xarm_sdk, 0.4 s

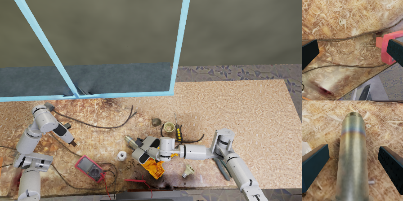R 423 70 42, 46 50 -73, 74 -68 0, 65. L 417 422 189, -5 -3 -100, -63 -78 5, 94. Camera 36 -11 1274, 49 -2 -87, -4 -100 0
right.set_servo_cartesian([423.1, 70.4, 41.8, 179.8, -43.2, 47.6])
right.set_gripper_position(589)
left.set_servo_cartesian([416.6, 422.0, 189.4, 176.9, 0.9, -38.8])
left.set_gripper_position(850)

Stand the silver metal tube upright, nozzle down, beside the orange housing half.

right.set_servo_cartesian([428.2, 77.2, 24.1, 179.8, -43.2, 47.7])
right.set_gripper_position(574)
left.set_servo_cartesian([416.7, 422.0, 189.6, 176.9, 0.9, -38.8])
